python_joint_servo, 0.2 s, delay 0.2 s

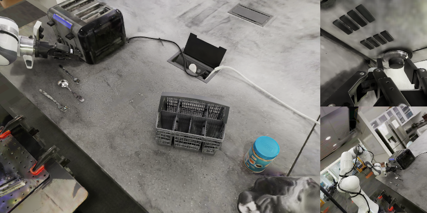R joints 34 43 6 -116 -96 112 -86, 566 212 45, 73 -56 -39, -2 -59 81, 38. Camera 153 -614 750, 47 38 -80, 62 -78 0
arm.servo_j([0.596, 0.746, 0.108, -2.033, -1.668, 1.954, -1.504])
arm.gripper.move(0.038)

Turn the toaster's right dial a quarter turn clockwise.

arm.servo_j([0.599, 0.738, 0.109, -2.040, -1.666, 1.953, -1.504])
